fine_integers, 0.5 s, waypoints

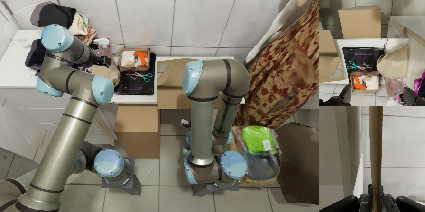R 399 -194 46, 96 -27 5, -5 0 100, 10. L 368 320 425, 48 -3 -87, 3 100 -1, 88. Camera -199 30 1045, 50 2 -86, 2 -100 -2
39927,-19378,4576,12963,9657,10329,994,36810,31957,42533,324,26356,-280,8758

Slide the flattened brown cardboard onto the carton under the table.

25269,-14210,18101,15351,11855,8833,0,36810,31957,42533,324,26356,-280,8760
